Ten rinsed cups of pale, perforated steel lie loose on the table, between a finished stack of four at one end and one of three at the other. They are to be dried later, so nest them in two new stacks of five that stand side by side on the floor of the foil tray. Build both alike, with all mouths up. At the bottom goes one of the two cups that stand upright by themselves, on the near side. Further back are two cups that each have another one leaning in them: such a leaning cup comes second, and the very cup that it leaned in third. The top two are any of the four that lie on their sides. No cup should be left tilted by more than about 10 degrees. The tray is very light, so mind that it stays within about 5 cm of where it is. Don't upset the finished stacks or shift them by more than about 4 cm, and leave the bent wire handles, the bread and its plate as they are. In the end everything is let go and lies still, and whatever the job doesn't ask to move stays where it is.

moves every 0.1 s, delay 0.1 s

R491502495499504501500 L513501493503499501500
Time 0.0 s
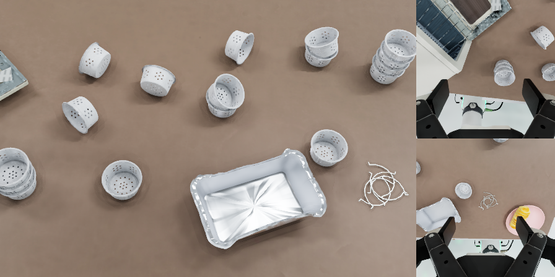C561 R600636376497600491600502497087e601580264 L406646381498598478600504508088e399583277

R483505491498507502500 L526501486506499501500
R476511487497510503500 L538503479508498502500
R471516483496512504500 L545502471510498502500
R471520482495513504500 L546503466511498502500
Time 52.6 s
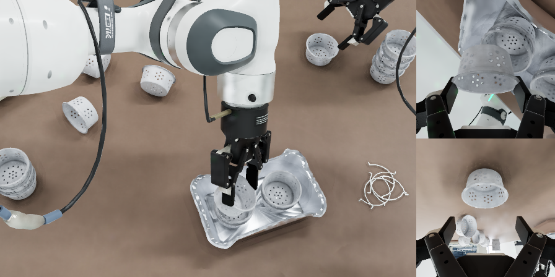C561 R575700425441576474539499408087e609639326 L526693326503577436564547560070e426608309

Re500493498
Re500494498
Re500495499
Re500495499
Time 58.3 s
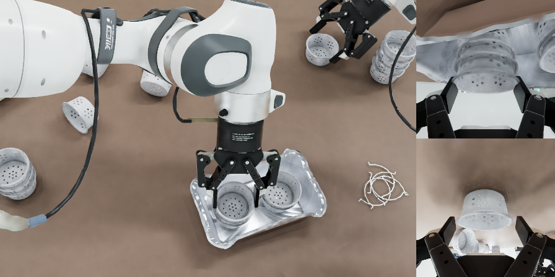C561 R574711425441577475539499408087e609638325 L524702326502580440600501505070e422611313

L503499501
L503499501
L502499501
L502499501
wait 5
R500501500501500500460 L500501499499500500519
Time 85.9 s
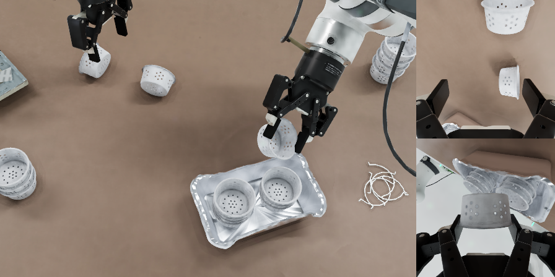C561 R543685347459548422582557492069e600598300 L463687399510596476547517587088e407601308

R504494476489505496490 L478518526499498509500
R504495479491504496490 L478519523499498509500
R504496480491504496490 L478519522499498509500
R503495484493504496490 L481517518499499507500
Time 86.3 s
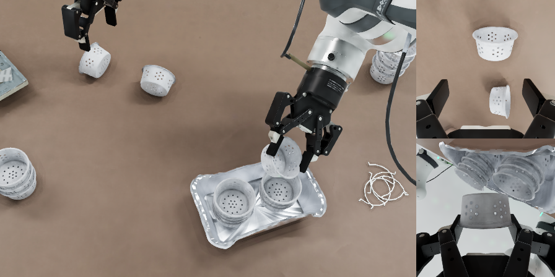C561 R544685338459540418583553484069e601597299 L458689406502598479545518588088e408605312

R502499490495504497490 L484519514498499505500
R501501495497504498490 L486520510497499504500
R500503499498503499490 L487521508497499503500
R499504501499503499490 L488521508497499503500
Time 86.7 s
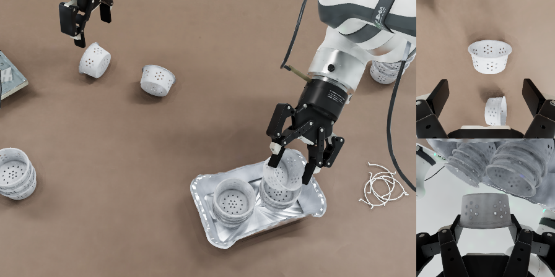C561 R545686334459537416584550481069e601596298 L454692410498598480544518588088e409607314

R499505503500503499490 L489521508497499503500
R499506503500503499490 L489521508498499503500
R499507503500503500490 L489521508498499502500
R499506504 L490520508
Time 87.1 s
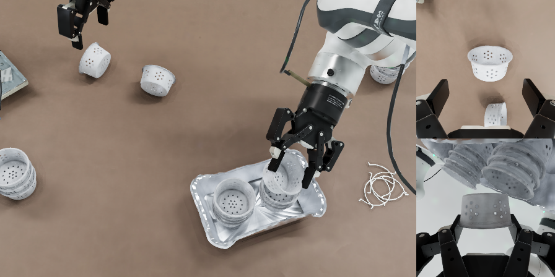C561 R545688333459537417584550481069e601596298 L453694410497598480543519588088e409608315

R499504505 L492518508
R499502506 L493516507
R499501506 L494515507
R499501507 L494514507
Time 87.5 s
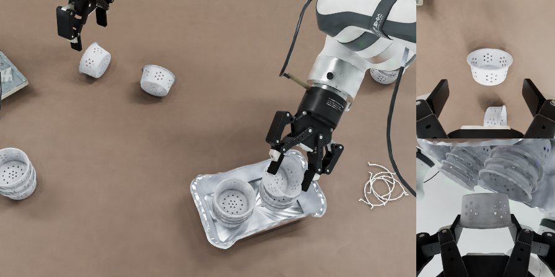C561 R545689333459537417585549480069e601596298 L452695410497598480543520588088e408609316

R498501506 L494514507
R498500505 L495513506
R498500503 L497509505
R499500502 L499504503
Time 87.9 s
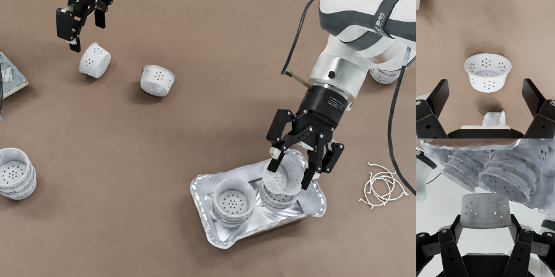C561 R545689333457537418584550479069e601596298 L451698412496598479543521588088e409611317

R499500502
R499500502 L500496498
R499500502 L500495496
R499501502 L499496496
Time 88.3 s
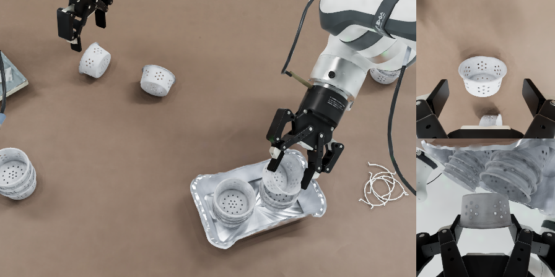C561 R545689334457537418584550479069e601596298 L451699413497598479542520588088e409612318

L499497496
L499498496
L499499497
L499499497
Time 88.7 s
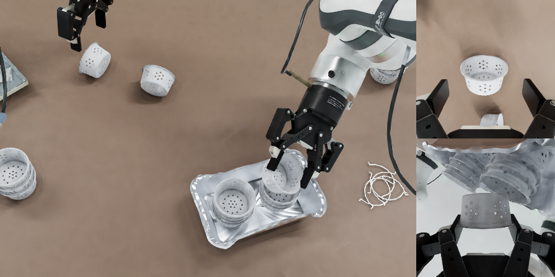C561 R545689334457537418584550479069e601596298 L451699413496598478542521588088e409612318

L499499498
L499499498
L499499498
L499500498
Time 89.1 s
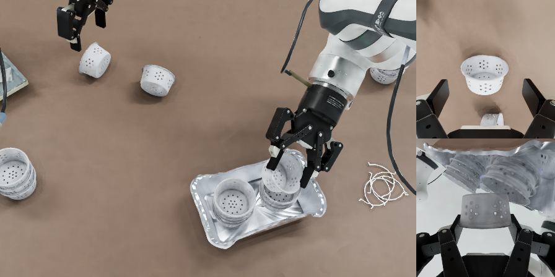C561 R545690334457537418584550479069e601597299 L451699413496598478542521588088e409612318

L499501498
L499501498
L499501498
hold
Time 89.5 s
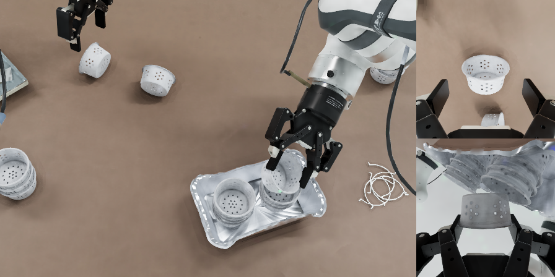C561 R544690334457537418584550479069e601597299 L451699412496597478542521588088e409612318

hold
hold
hold
L499501502
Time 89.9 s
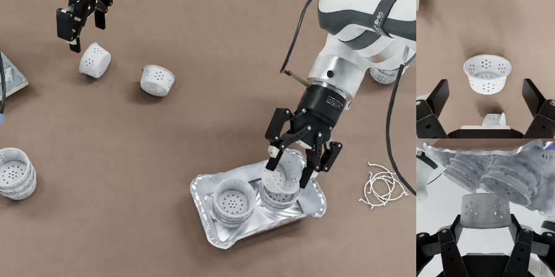C561 R544690334457537418584550479069e601597299 L451698412496597478542522588088e409612318

L500501502
L500501502
L501501502
L501501502
hold
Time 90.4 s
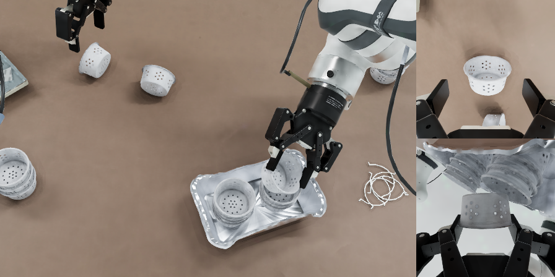C561 R544689334457537418584550479069e601597299 L450698412496597478542522588088e409612318

hold
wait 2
R501505500 L500505499
R502511500 L500510498
R504513499 L499515497
